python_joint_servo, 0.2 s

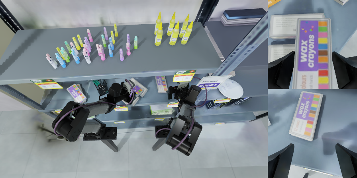R joints -31 54 13 10 -42 -22, 268 -273 90, 89 24 -38, 25 -97 -1, 86. L joints -33 70 17 27 14 6, 253 22 80, 60 -67 -43, -74 -67 0, 74. Camera -199 15 880, 52 -1 -85, -3 -100 -1
right.servo_j([-0.549, 0.943, 0.220, 0.178, -0.731, -0.377])
right.gripper.move(0.086)
left.servo_j([-0.581, 1.224, 0.293, 0.478, 0.238, 0.110])
left.gripper.move(0.074)

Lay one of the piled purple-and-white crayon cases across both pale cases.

right.gripper.move(0.087)
left.servo_j([-0.614, 1.322, 0.340, 0.639, 0.168, 0.068])
left.gripper.move(0.060)
